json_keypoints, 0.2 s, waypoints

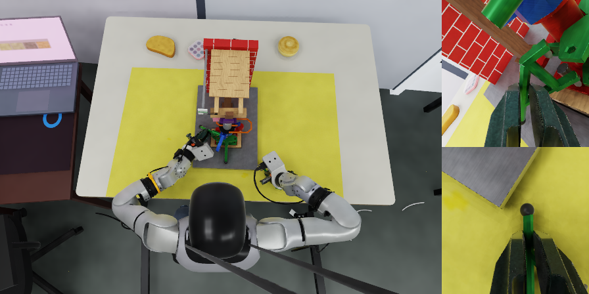R 211 -174 18, 41 29 -87, 52 -85 -4, 8. L 343 37 74, 81 -55 -20, -51 -49 -71, 8. Camera -5 0 1024, 30 -1 -96, 0 -100 1
{"right": {"points": [162.5, -208.7, 122.1, 204.2, -162.6, 18.5, 218.4, -186.1, 17.4]}, "left": {"points": [246.2, 103.4, 98.2, 336.5, 30.6, 64.3, 350.5, 44.0, 84.0]}}

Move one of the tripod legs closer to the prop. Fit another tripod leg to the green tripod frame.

{"right": {"points": [163.1, -208.2, 119.8, 206.8, -164.8, 16.3, 217.2, -181.8, 15.5]}, "left": {"points": [245.3, 101.6, 97.8, 337.6, 30.6, 67.0, 347.7, 40.3, 81.2]}}
